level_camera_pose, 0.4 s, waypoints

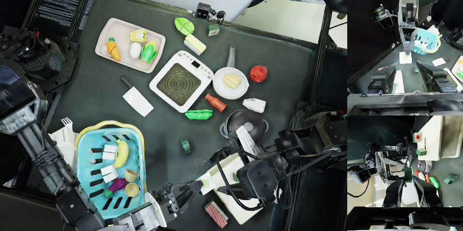R 46 508 -82, 89 29 34, -28 96 -7, 20. L 85 501 -64, -74 59 -34, -46 -7 88, 53. Camera 750, -1 99 14, 100 1 0
R512627230589529534472596493020 L521625234426559466454493588053

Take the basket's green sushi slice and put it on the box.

R512627230589529534472596493009 L518628232426558466453492588054
